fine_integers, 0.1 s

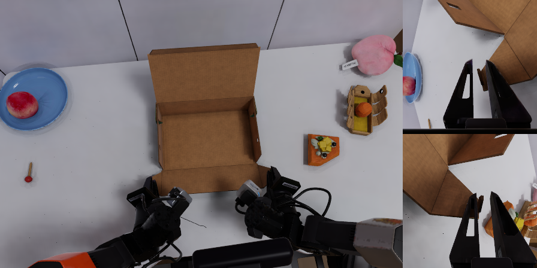R 242 -145 72, 85 -6 -52, 43 -49 76, 13. L 253 152 67, 85 -4 -52, -49 -44 -76, 14. Camera 74 50 870, 34 -4 -94, -11 -99 0
24241,-14522,7178,20441,11516,11064,1347,25312,15231,6742,-20089,12838,-11527,1381

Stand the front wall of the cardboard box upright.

23007,-14040,8140,20527,11459,11181,1368,24125,14950,7687,-20131,12672,-11580,1418
